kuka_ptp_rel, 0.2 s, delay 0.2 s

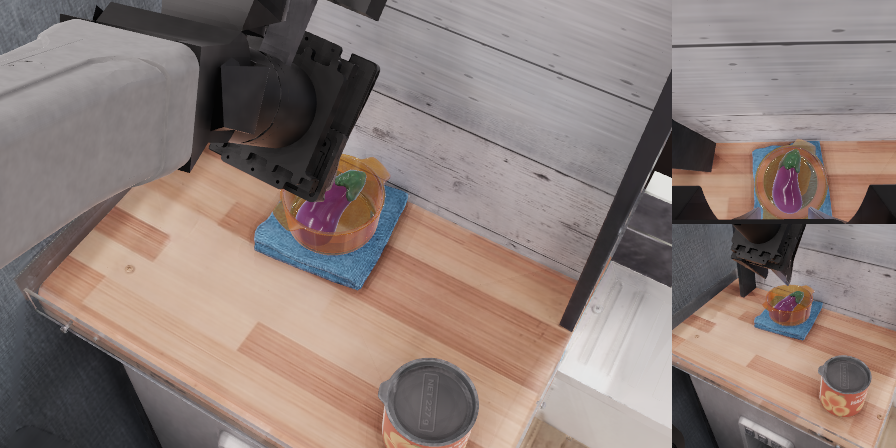R joints 13 80 50 -19 8 10, 339 62 107, 67 1 -74, 0 -100 -1, 41. Camera 10 -169 600, 49 30 -81, 52 -85 0

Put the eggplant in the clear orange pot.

PTP_REL {A1 0.01, A2 0.10, A3 0.08, A4 0.03, A5 0.01, A6 0.02}
GRIP(41.5)
